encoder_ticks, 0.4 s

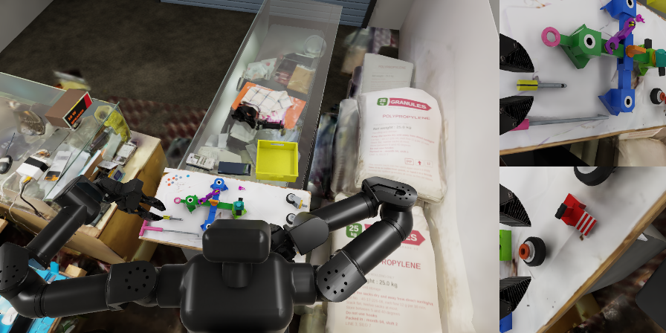R joints -104 -56 109 -164 42 -9 75, 223 -60 51, 42 28 -87, -56 83 0, 60. L joints -96 97 -104 -117 36 2 -73, 314 298 41, -7 -65 -76, -99 12 -2, 29. Camera -159 -7 1091, 55 -3 -84, -2 -100 3
861,1410,3294,177,2527,1945,2899,60,955,3156,870,721,2454,2069,1223,29

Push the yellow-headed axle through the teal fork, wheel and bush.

861,1411,3293,177,2527,1945,2899,60,968,3143,853,717,2450,2063,1249,30
